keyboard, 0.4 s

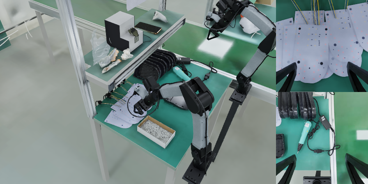R 451 757 1276, -39 89 24, 57 2 82, 98. L 18 1005 912, -46 83 32, 63 4 78, 97. Camera 1059, 0 70 72, 100 0 0

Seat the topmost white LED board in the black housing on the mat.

L> a19 f13 s7 k1 l1
